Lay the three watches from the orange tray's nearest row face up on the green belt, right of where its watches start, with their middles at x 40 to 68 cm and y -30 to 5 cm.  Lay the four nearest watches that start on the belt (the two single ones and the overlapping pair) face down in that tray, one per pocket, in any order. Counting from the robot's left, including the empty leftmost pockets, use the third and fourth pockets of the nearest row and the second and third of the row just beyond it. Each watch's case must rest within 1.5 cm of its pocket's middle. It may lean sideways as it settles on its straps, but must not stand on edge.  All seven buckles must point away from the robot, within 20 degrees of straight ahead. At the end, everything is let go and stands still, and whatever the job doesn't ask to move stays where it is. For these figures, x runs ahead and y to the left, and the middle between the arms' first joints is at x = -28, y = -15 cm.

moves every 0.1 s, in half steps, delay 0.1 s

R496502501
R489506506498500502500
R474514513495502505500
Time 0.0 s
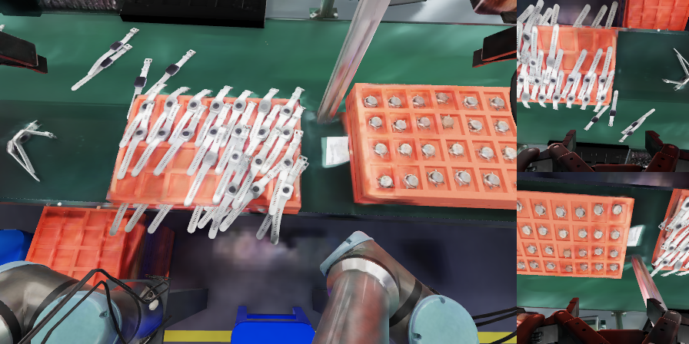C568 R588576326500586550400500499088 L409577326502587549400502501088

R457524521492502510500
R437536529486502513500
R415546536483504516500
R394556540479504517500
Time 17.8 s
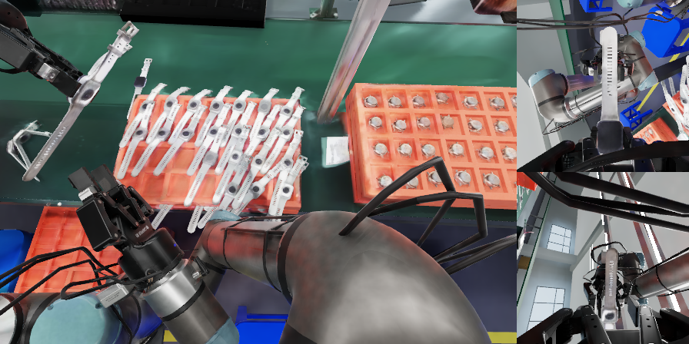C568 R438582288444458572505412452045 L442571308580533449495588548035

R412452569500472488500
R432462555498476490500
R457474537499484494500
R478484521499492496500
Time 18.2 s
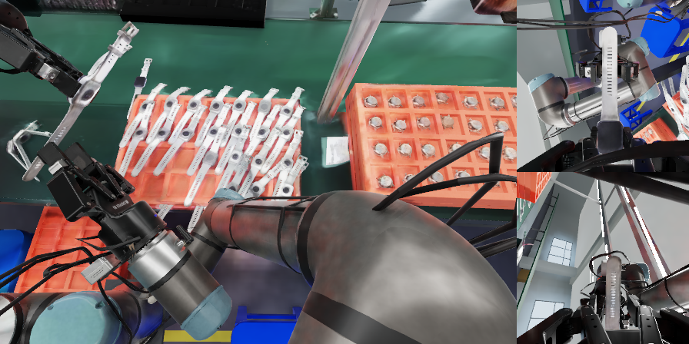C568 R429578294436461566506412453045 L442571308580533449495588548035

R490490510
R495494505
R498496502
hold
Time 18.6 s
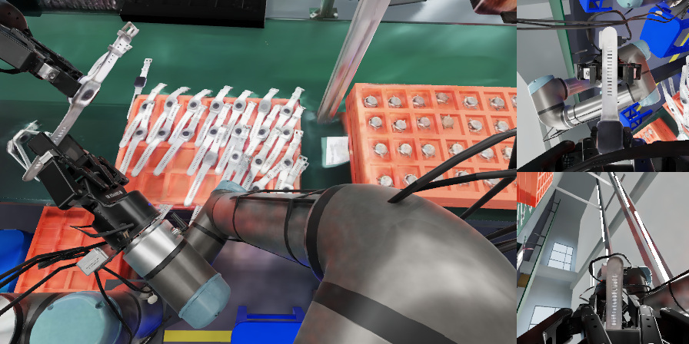C568 R428577295435462565506412453045 L442571308580533449495588548035

hold
R500498500500500502460
R500498498500500502460
R500500498500500500460
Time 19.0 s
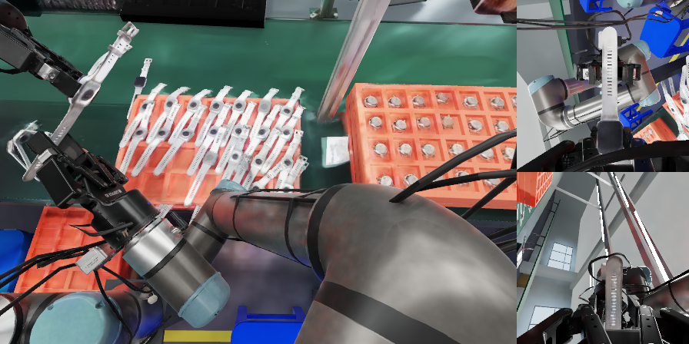C568 R428577296435461565506412453038 L442571308580533449495588548035

hold
R500504500500500500469
R500502498500500500479
R500502498500500500479
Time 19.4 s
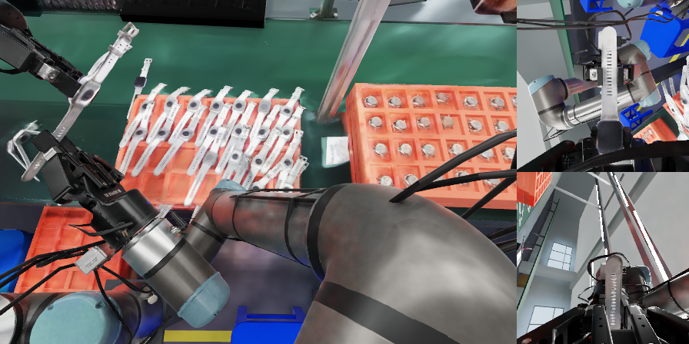C568 R429577296435461565506412453021 L442571308580532449495588548035

R500502498500500500479 L498500500500500500524
L498498500500500500524
L496496503500500500524
L495494505500498500524
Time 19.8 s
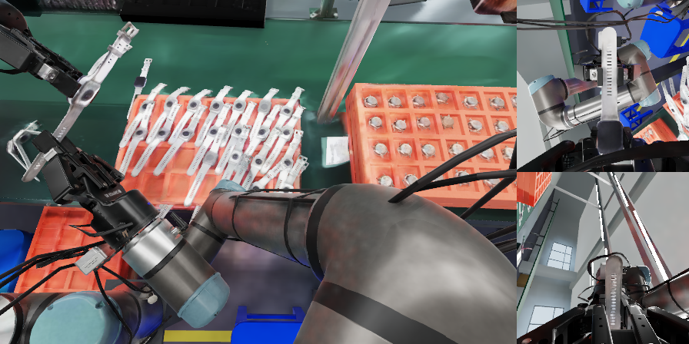C568 R429577295435461565506412453021 L442571308580532449495588547036

L469474521502500500522
L444456536500500500507
L428444547
L421438551
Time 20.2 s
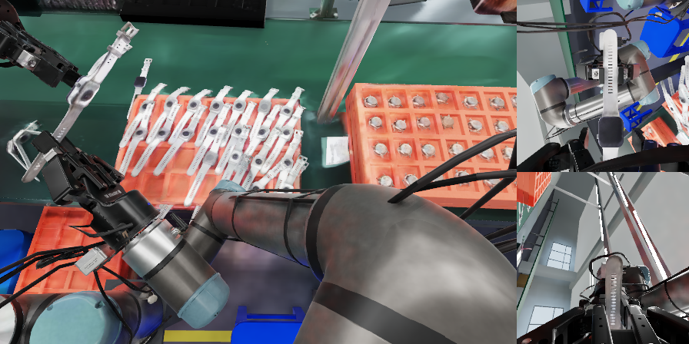C568 R429577295435461565506412453021 L437567312580532449495588548059

L439452539
L456468525
L476482513
L487490507
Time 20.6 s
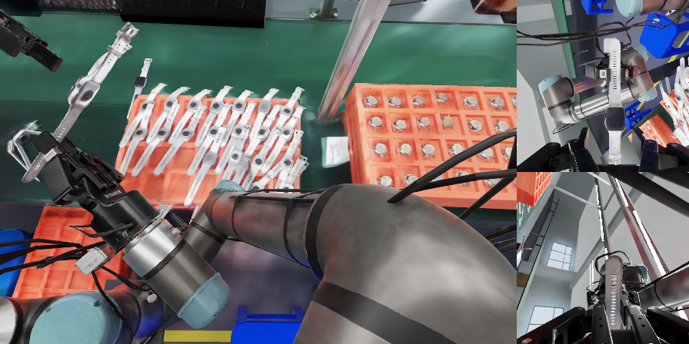C568 R428577295435461565506412453021 L431562316580532449495588547059

L495496503
L498498502
L498498500
R498502502
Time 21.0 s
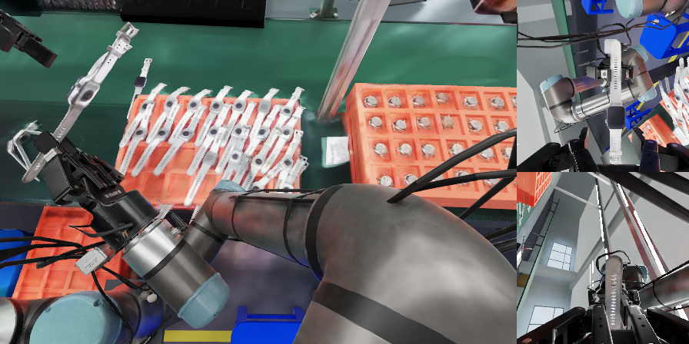C568 R428577295435461565506412453021 L430562316580532449495588547059

R493506506497500496490
R484512513494500493490
R473518520493500487490
R463526530490500482490
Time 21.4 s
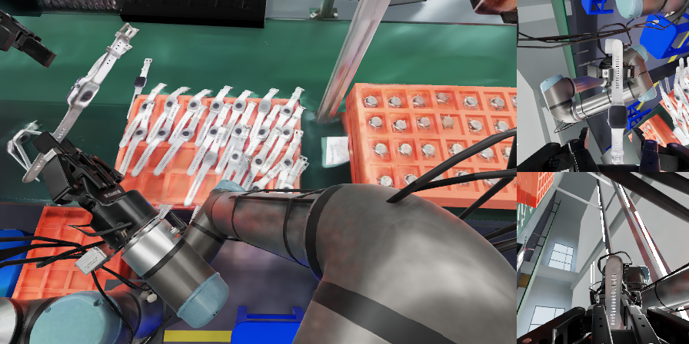C568 R427578296434463566504411454021 L430562316580532449495588547059

R453534538487502478490
R444544544484502473490
R437554550481502467490
R432564555478504464490
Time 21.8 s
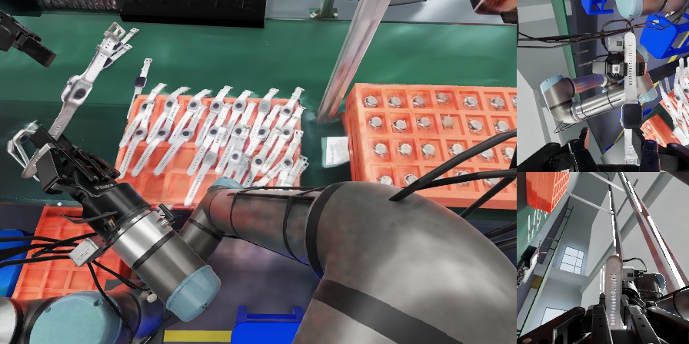C568 R420584301431476568493408461021 L430562316580532449495588547059

R428574560475504458490
R427584562472504455490
R429594561472504451490
R433602561469504449490
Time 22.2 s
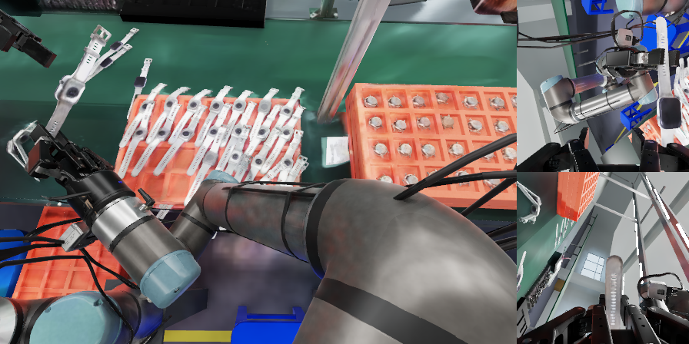C568 R412593307429494570478407470021 L430562316580532449495588547059

R439610559468504445490
R448616556468504443490
R457622552466504442490
R466626546465504440490
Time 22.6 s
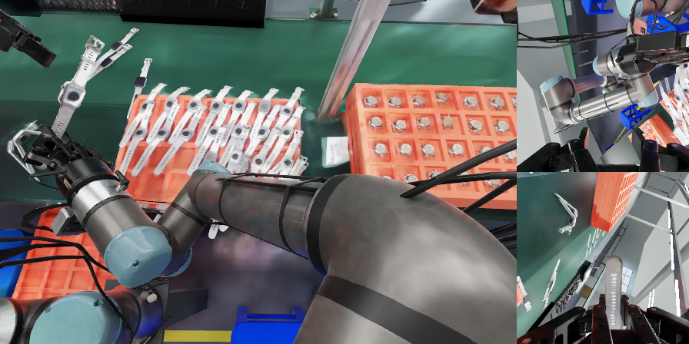C568 R404607314432520570456412483021 L430562316580532449495588547059

R477626539465504438490
R490626533465504438490
R503624524465504438490
R516620517465504438490
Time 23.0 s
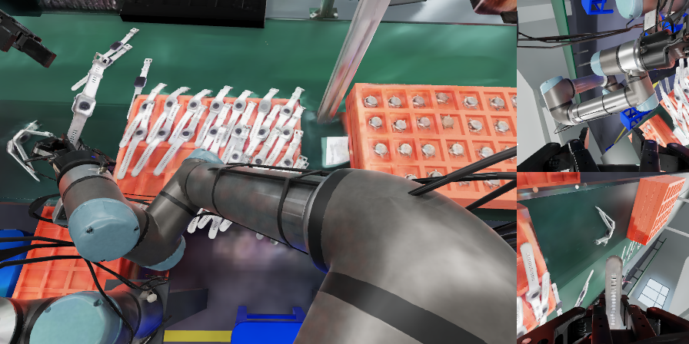C568 R402623319442547566434425496021 L430562316580532449495588547059

R526614509465504438490
R537608503465504438490
R546600497465504440490
R555590491466504442490
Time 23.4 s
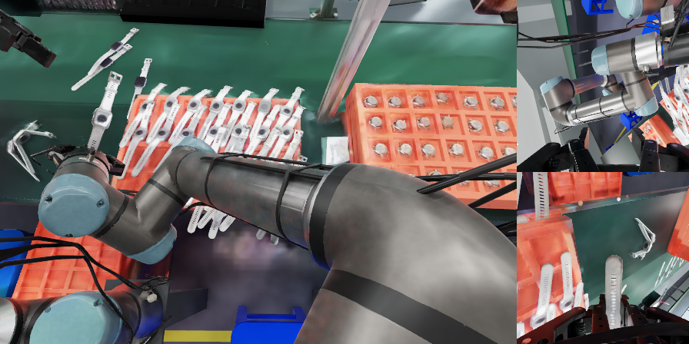C568 R405638320458570558417445507021 L430562316580532449495588547059

R562580485466504444490
R565568481469502447490
R569558478469502449490
R571548475472502453490
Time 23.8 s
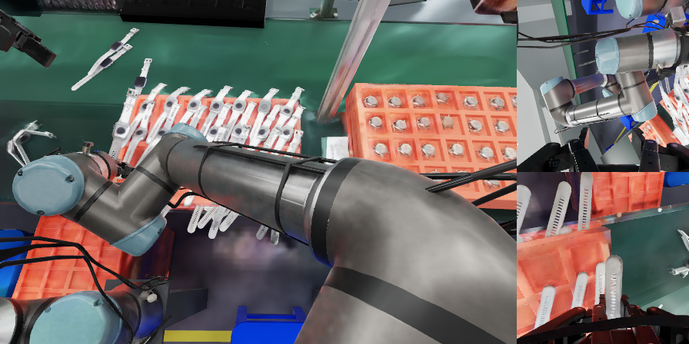C568 R413649317479586546406470515021 L430562316580532449495588548059

R570540473475502456490
R566530474476502460490
R562522475478502464490
R555516479481502469490
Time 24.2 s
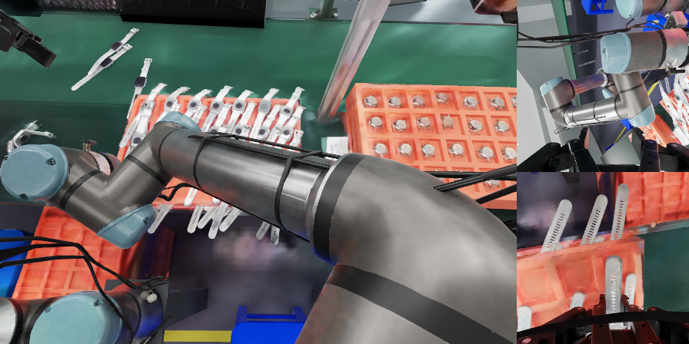C568 R421654314495593536402488518021 L430562316580532449495588548059

R547510482485502475490
R538504486488500480490
R529502490491500486490
R517498494496500491490
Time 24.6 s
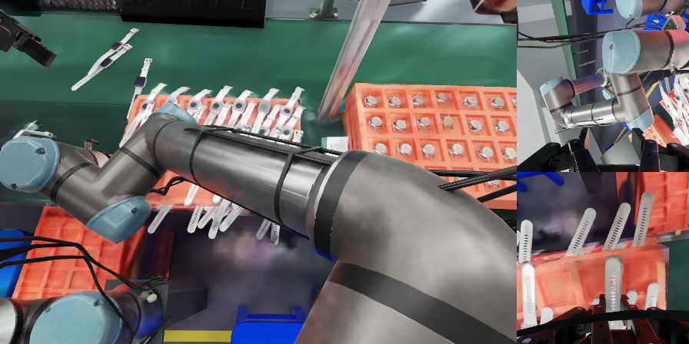C568 R425655312504595531402498518021 L430562316580532449495588548059

R510496498
R504494501
R502494502
R500494502
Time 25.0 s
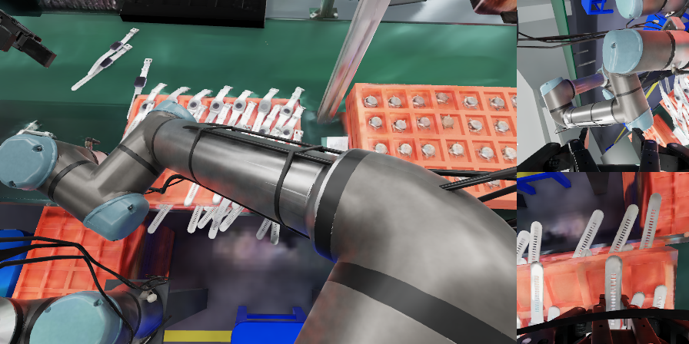C568 R427655311506595530402501518021 L430562316580532449495588548059

R500494500
R498496500
hold
hold
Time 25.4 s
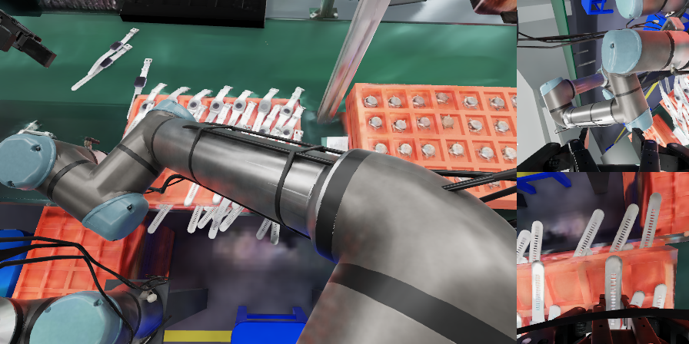C568 R427655311506595530402501518021 L430562316580532449495588548059

R500518500492500502490
R500548498482500504490
R500564498476500505490
R502560500478500504490
R502546500484500503490
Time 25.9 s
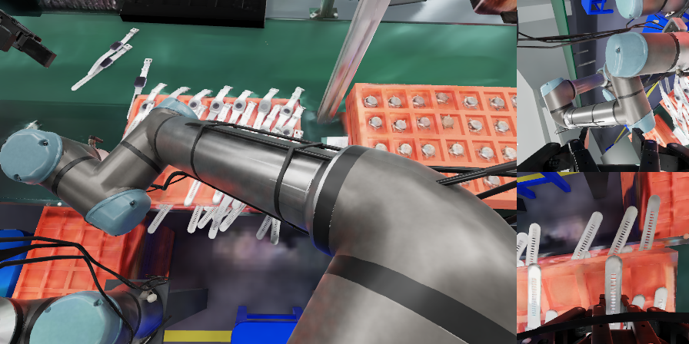C568 R426659311504597524402500518021 L430562316580532449495588548059

R502530500490500502490
R502520500
R502514500
R502510500
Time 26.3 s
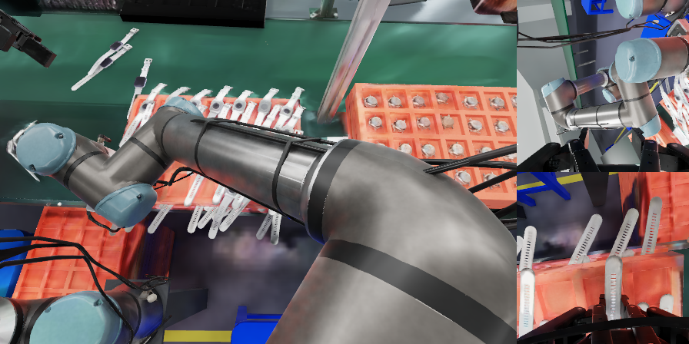C568 R426662311503598521402499518021 L430562316580532449495588548059

R502508500
R502506500
hold
hold
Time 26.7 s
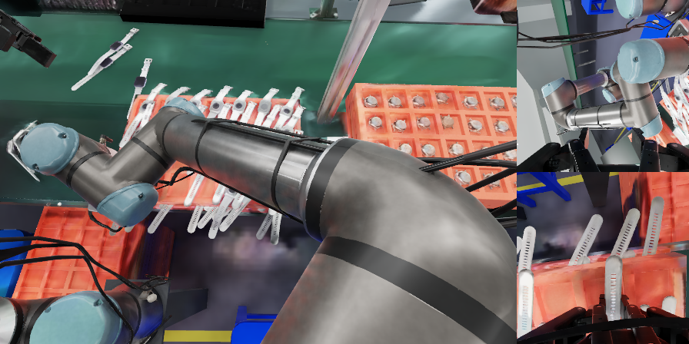C568 R426663311503598520402500518021 L430562316580532449495588548059

hold
R500498500500500500514
R500498500500500500507
R500496500500500500507
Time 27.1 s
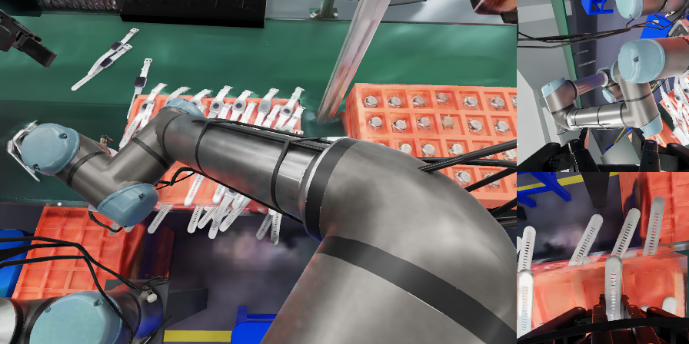C568 R426663311503598520402500518021 L430562316580532449495588548059

R502492500500500500507
R501460494
R500426488
R497402486
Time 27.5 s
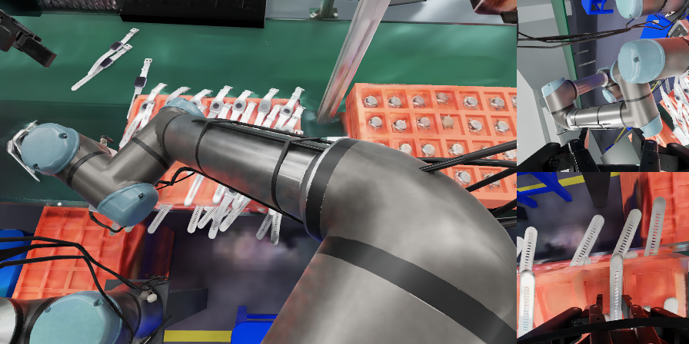C568 R427661311504598520402500518028 L430562316580532449495588548059

R496392482
R497414486
R498440490
R497462495
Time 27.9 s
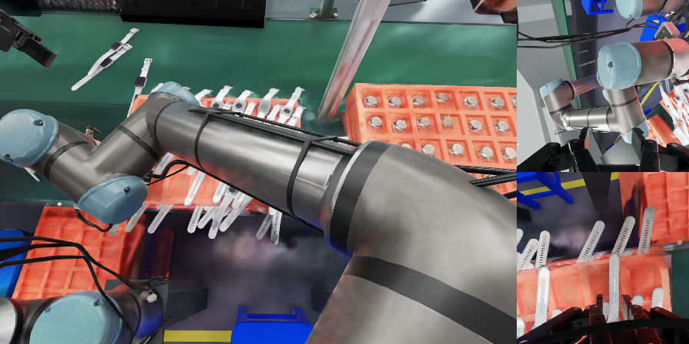C568 R427650309504598520402500518028 L430562316580532449495588548059

R497478496
R498488498
R498496500
hold
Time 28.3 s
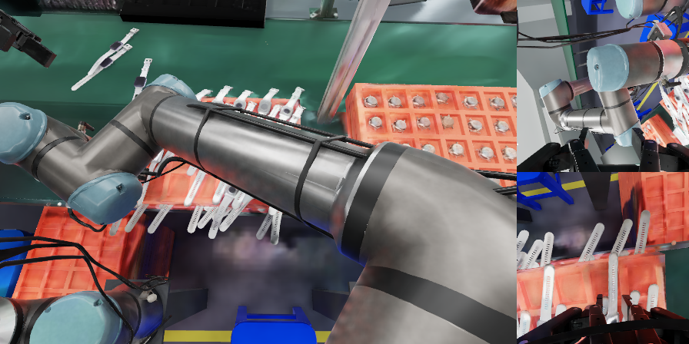C568 R427647309504598520402500518028 L430562316580532449495588548059

R498506502
R498506502
R498506502
R500506500
R500506500
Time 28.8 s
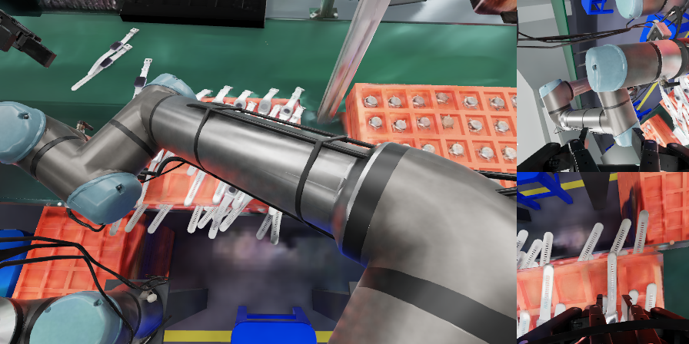C568 R426647309503598520402499518028 L430562316580532449495588548059

R502504500
hold
hold
R509506492502502498500
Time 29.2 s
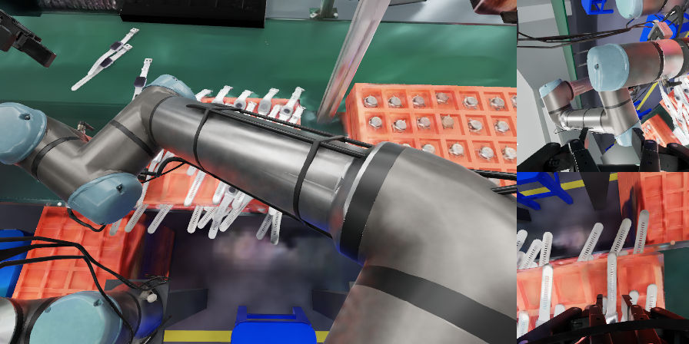C568 R426648309503598520402500518028 L430562316580532449495588548059

R529522470507506494500
R559542439514512491500
R595562405524518487500
R632576379532524485500
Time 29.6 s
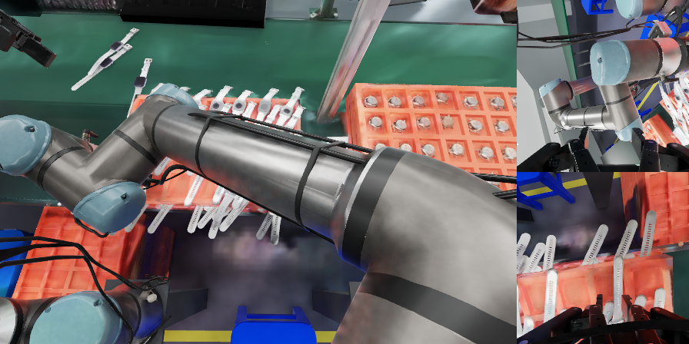C568 R431652304507597523402502521028 L430562316580532449495588548059

R664584364540528486500
R686582360544528487500
R690572369545526491500
R675558389542522494500
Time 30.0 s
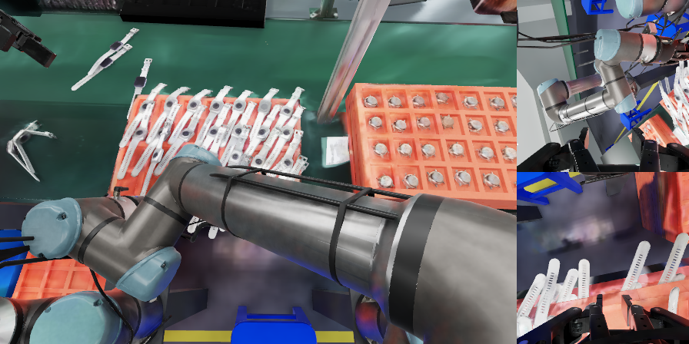C568 R450662288517591537406504533028 L430562316580532449495588547059

R640540416532516498500
R595522446522510500500
R557510470515506501500
R529502484508502500500
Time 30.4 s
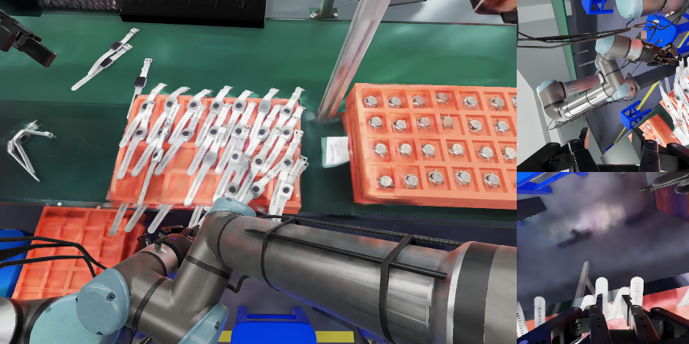C568 R466667279521586547408501539028 L430562316580532449495588547059

R513500493
R505498497
hold
hold
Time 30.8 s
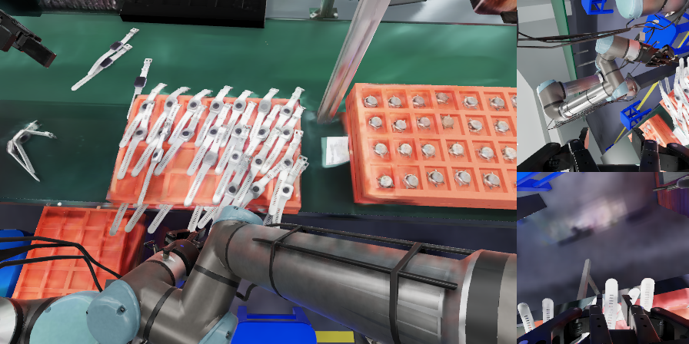C568 R468668278521585549408501539028 L430562316580532449495588547059

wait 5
R499522504
R500566512
R503588516
R507580515
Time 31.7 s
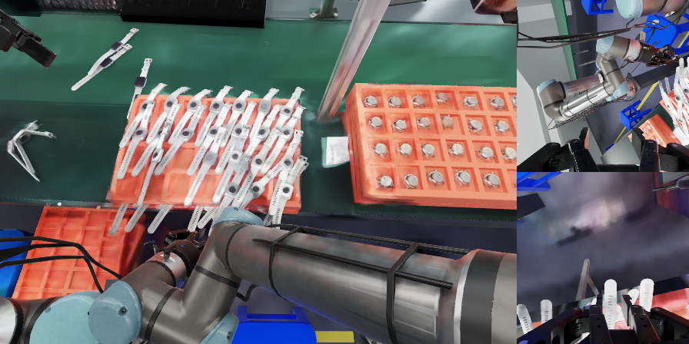C568 R468672279521585549408500539028 L430562316580532449495588547059

R506558511
R505534505
R505518503
R504510501
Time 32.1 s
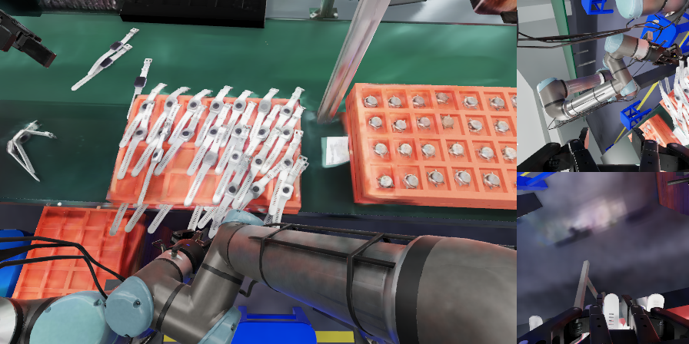C568 R468677280521585549408500539028 L430562316580532449495588547059

R504506499
R502504500
hold
hold
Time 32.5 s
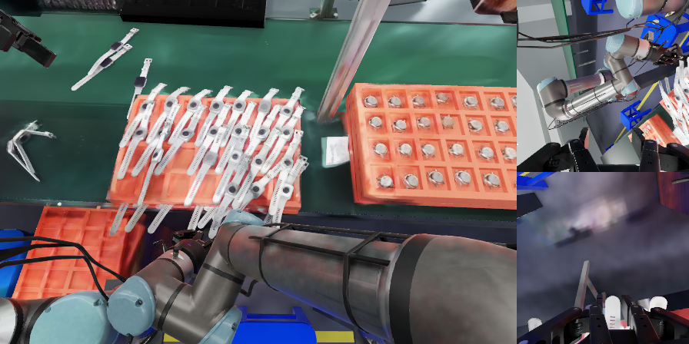C568 R469678280521585549408500539028 L430562316580532449495588547059

hold
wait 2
R500500500500500500472
R500500500500500500472
R500500500500500500472
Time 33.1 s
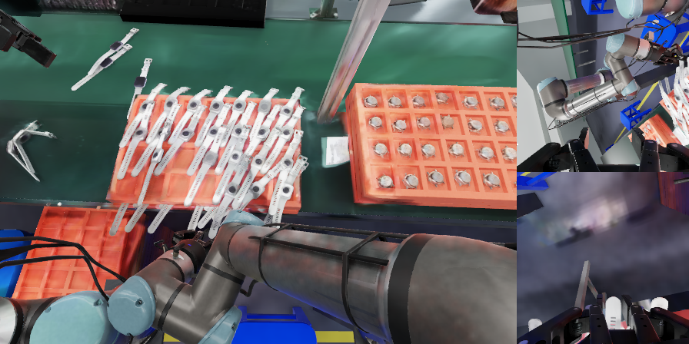C568 R469678280521585549408500539028 L430562316580532449495588547059

hold
R500498500500500500480
R500500500500500500480
R500500500500500500480
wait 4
R500490500
R500482500
R500464500
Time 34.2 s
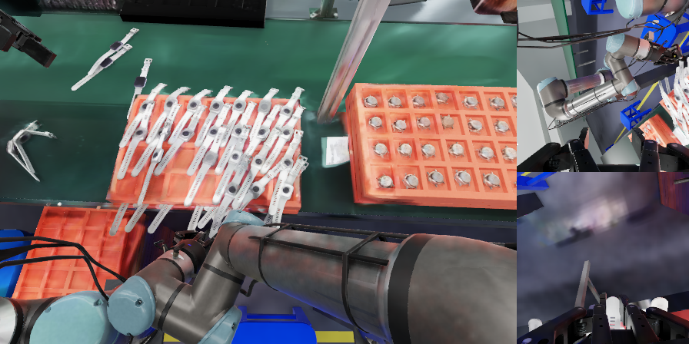C568 R469678280521585549408500539021 L430562316580532449495588547059

R498450500
R498432500
R498418500
R494410501506498509490
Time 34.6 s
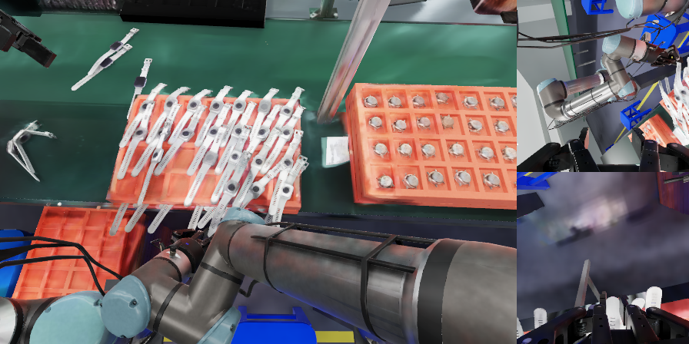C568 R469672280521585549408500539021 L430562316580532449495588547059

R489404504511496516490
R481402506521494531490
R475400507526492540490
R471400508532490547490
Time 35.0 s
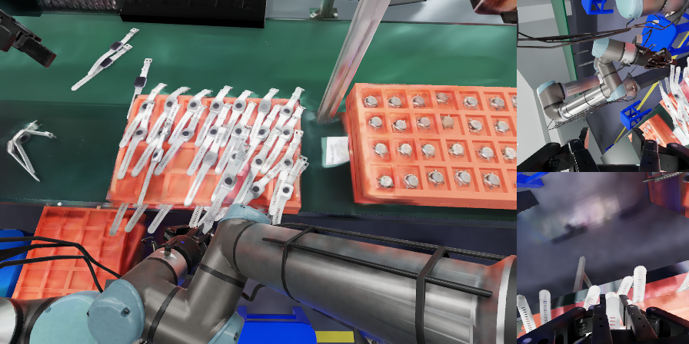C568 R466659280511583555408488537021 L430562316580532449495588547059

R467400509535488550490
R465398507537488554490
R465398507537488554490
R465398507538488556490
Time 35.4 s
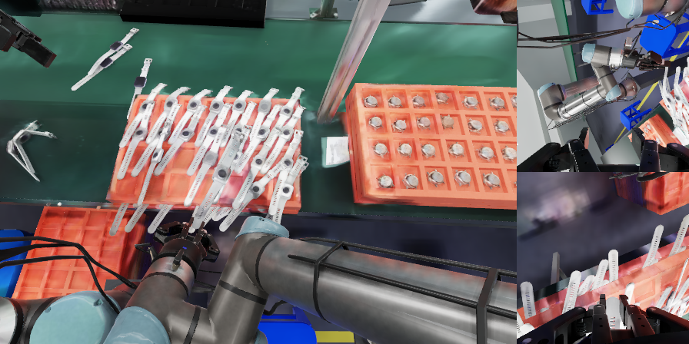C568 R462648281493575566411466530021 L430562316580532449495588547059

R467398507538488556490
R467398507538488556490
R467396507537488554490
R467398507537488554490
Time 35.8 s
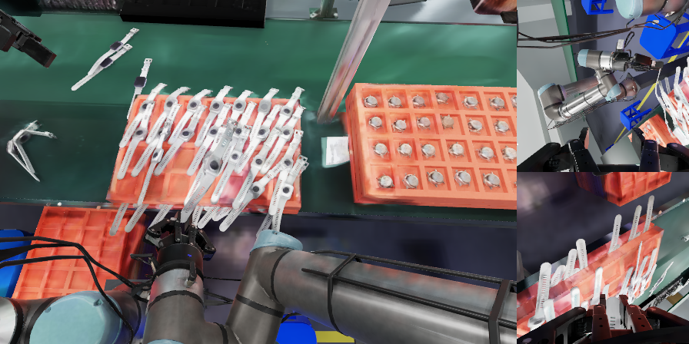C568 R458636283474560575420442518021 L430562316580532449495588547059

R469398506537490554490
R469400506537490554490
R469400506537490554490
R469400506537488554490
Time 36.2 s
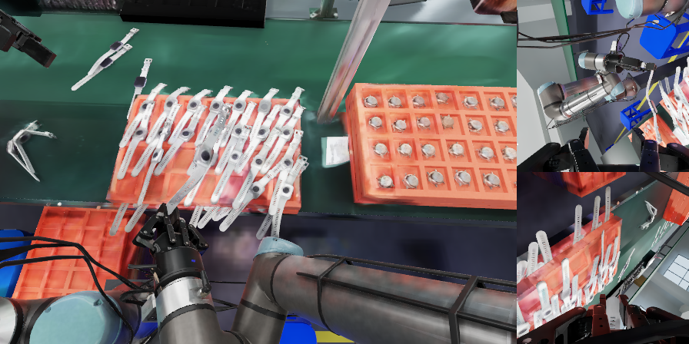C568 R454623284459540582435424505021 L430562316580532449495588547059

R469400506537488554490
R469398506538488556490
R469398506538488556490
R469398506538490556490
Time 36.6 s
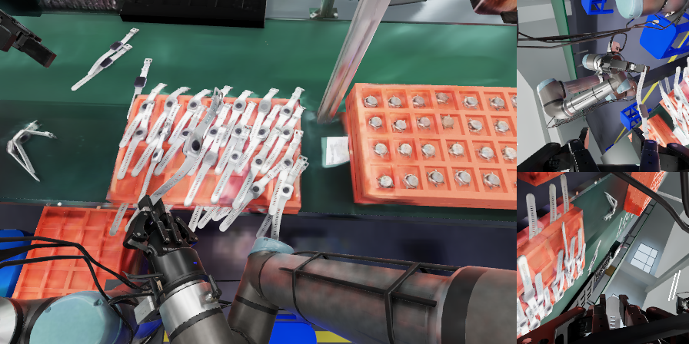C568 R449611284448516584454412489021 L430562316580532449495588547059

R469400506538490556490
R469400506538490556490
R469400506537488554490
R469400506539488553490
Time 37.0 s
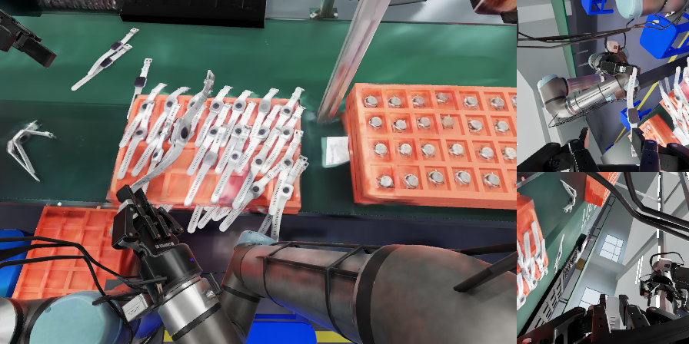C568 R445599285443490582477407473021 L430562316580532449495588547059

R471400506539488553490
R475410505534490548490
R478422504531492543490
R484446503521494531490
